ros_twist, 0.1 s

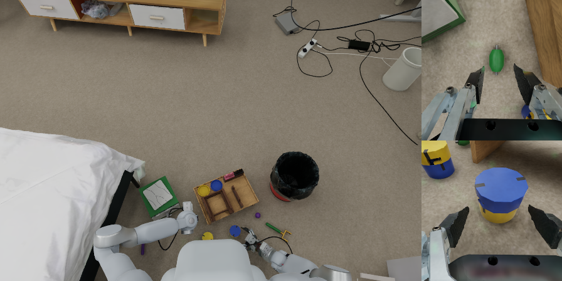R 295 -146 21, 55 66 -50, 77 -64 0, 85. L 383 122 70, 26 2 -97, 6 -100 0, 44. Camera 46 -5 1562, 50 0 -87, -3 -100 -1

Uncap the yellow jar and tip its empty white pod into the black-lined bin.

right_twist: {linear: {x: 0.014, y: 0.020, z: -0.013}, angular: {x: 0.00, y: 0.00, z: 0.00}}
right_gripper: {position: 0.085}
left_twist: {linear: {x: 0.000, y: 0.000, z: 0.000}, angular: {x: 0.00, y: 0.00, z: 0.00}}
left_gripper: {position: 0.045}
